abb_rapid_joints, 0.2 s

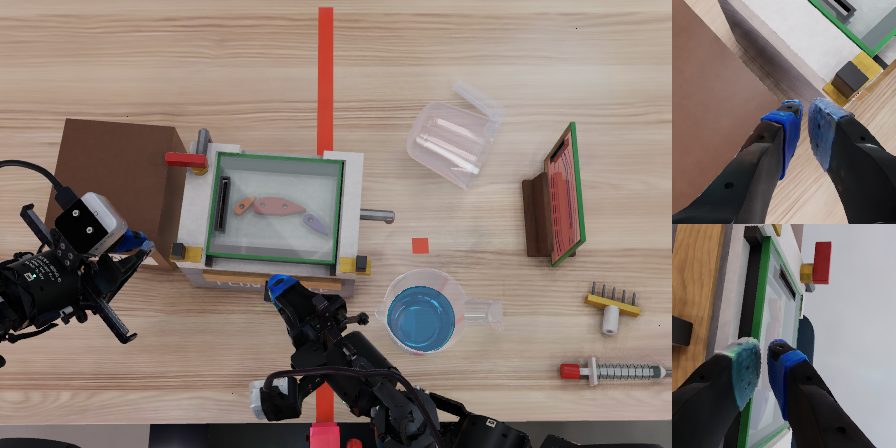R joints -2 28 -66 91 -70 -16 -22, 216 47 132, 74 63 -24, 25 7 97, 4. L joints 14 -63 17 99 -39 -29 11, 254 180 144, 50 -57 -65, -76 -65 -1, 5. Camera 44 -13 896, 29 0 -96, -1 -100 0
T_ROB_R: MoveAbsJ [-1.7,28.4,-66.2,91.0,-69.6,-15.7,-21.7], vmax, fine, tool0;
T_ROB_R: g_MoveTo 4.4;
T_ROB_L: MoveAbsJ [13.6,-62.5,16.6,98.8,-39.5,-29.1,10.9], vmax, fine, tool0;
T_ROB_L: g_MoveTo 5.2;

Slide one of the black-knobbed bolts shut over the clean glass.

T_ROB_R: g_MoveTo 4.0;
T_ROB_L: MoveAbsJ [12.7,-60.7,17.7,98.2,-37.9,-29.2,10.2], vmax, fine, tool0;
T_ROB_L: g_MoveTo 4.8;
